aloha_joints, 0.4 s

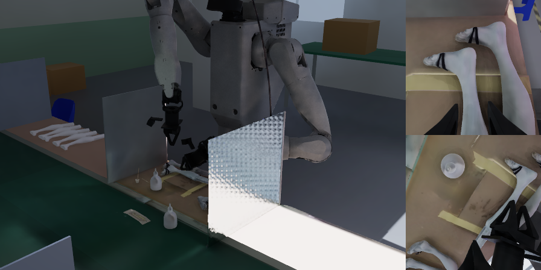R joints 48 -181 -25 116 109 14 -25, 428 -49 197, -2 -6 -100, -87 -50 5, 0. L joints 5 35 -51 -114 -4 30 42, 321 -81 41, 4 -75 -66, -100 1 -7, 30. Camera 1650 1199 868, -71 -62 -34, -66 75 0
[0.094, 0.610, -0.886, -1.989, -0.078, 0.521, 0.732, 0.34, 0.846, -3.156, -0.431, 2.021, 1.903, 0.248, -0.435, 0.00]

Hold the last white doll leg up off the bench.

[-0.001, 0.676, -0.767, -2.068, 0.010, 0.526, 0.670, 0.40, 0.846, -3.156, -0.431, 2.021, 1.903, 0.248, -0.435, 0.00]
